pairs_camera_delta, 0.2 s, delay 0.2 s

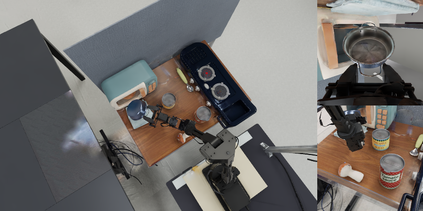R -48 31 801, -94 -34 7, -35 91 -22, 37. Camera 889, 0 -24 -97

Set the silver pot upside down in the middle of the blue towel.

position x=+3 y=+6 z=+8 rotation rx=+0.3 ry=+0.4 rz=-0.5 grip=-5
